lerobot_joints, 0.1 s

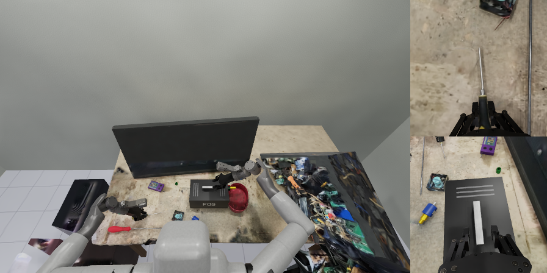R joints 76 53 -74 -83 43 21 69, 465 -114 181, 2 77 -64, 100 -2 1, 34. L joints -4 82 18 -103 -28 16 -65, 348 308 25, 11 -53 -84, -98 -19 0, 15. Camera -82 -40 1149, 70 -2 -72, -2 -100 1
{"right_j1.pos": 76.2, "right_j2.pos": 52.8, "right_j3.pos": -73.9, "right_j4.pos": -82.8, "right_j5.pos": 43.4, "right_j6.pos": 21.0, "right_j7.pos": 68.8, "right_grip.pos": 47, "left_j1.pos": -3.5, "left_j2.pos": 82.2, "left_j3.pos": 17.6, "left_j4.pos": -102.8, "left_j5.pos": -27.8, "left_j6.pos": 16.1, "left_j7.pos": -65.1, "left_grip.pos": 21}

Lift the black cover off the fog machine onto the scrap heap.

{"right_j1.pos": 76.2, "right_j2.pos": 52.8, "right_j3.pos": -73.9, "right_j4.pos": -82.8, "right_j5.pos": 43.4, "right_j6.pos": 21.0, "right_j7.pos": 68.8, "right_grip.pos": 47, "left_j1.pos": -3.6, "left_j2.pos": 84.1, "left_j3.pos": 16.5, "left_j4.pos": -103.7, "left_j5.pos": -29.7, "left_j6.pos": 16.7, "left_j7.pos": -65.7, "left_grip.pos": 0}
